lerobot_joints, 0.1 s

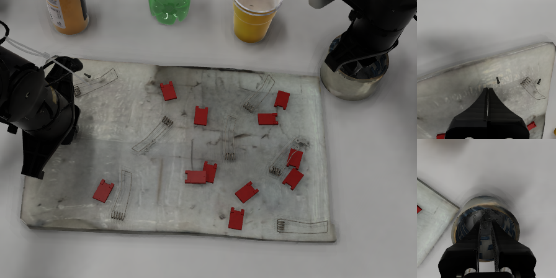R joints 7 130 -98 -2 59 -28, 460 -249 38, 9 1 -100, 60 -80 5, 14. L joints -26 109 -57 4 26 -105, 342 142 27, 26 -12 -96, 93 -23 28, 0. Camera -3 4 710, 44 -6 -89, 0 -100 7
{"right_j1.pos": 6.9, "right_j2.pos": 129.7, "right_j3.pos": -97.8, "right_j4.pos": -2.2, "right_j5.pos": 59.0, "right_j6.pos": -28.1, "right_grip.pos": 14, "left_j1.pos": -26.4, "left_j2.pos": 108.5, "left_j3.pos": -57.4, "left_j4.pos": 3.9, "left_j5.pos": 25.9, "left_j6.pos": -104.8, "left_grip.pos": 0}

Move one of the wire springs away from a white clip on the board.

{"right_j1.pos": 6.5, "right_j2.pos": 129.6, "right_j3.pos": -98.2, "right_j4.pos": -2.3, "right_j5.pos": 59.3, "right_j6.pos": -27.8, "right_grip.pos": 14, "left_j1.pos": -26.2, "left_j2.pos": 110.0, "left_j3.pos": -56.4, "left_j4.pos": 3.6, "left_j5.pos": 26.1, "left_j6.pos": -104.8, "left_grip.pos": 0}
